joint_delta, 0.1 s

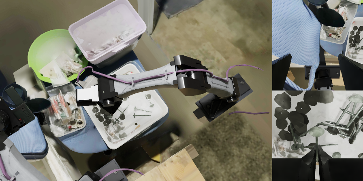R joints 62 133 112 -63 6 42, 206 90 50, 13 5 -99, 34 -94 0, 3. L joints 11 86 110 -87 5 10, 277 354 316, 46 -1 -89, 0 -100 1, 87. Camera 15 117 1022, 20 -13 -97, -56 -83 0

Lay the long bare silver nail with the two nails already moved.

R505495526478506508497
